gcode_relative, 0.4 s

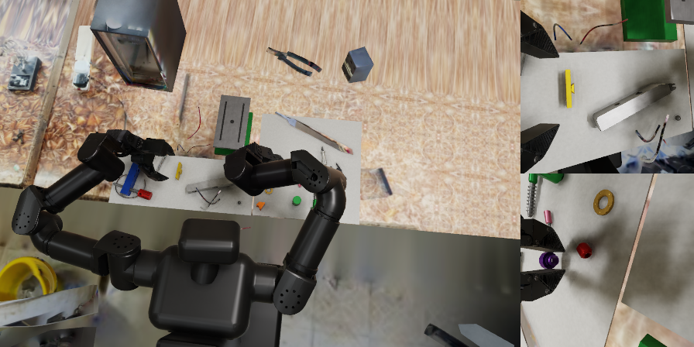R 420 -176 30, 18 -49 -85, 94 33 0, 23. L 359 225 65, -3 -43 -90, -100 7 0, 82. Camera -20 -146 1445, 28 3 -96, 13 -99 0

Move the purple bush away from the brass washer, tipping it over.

T1 G91 G1 X-0.1 Y-0.2 Z-0.7 A-4.2 B-1.7 C0.1 S0.0
T2 G91 G1 X0.0 Y0.2 Z0.0 A0.0 B0.0 C0.0 S83.7
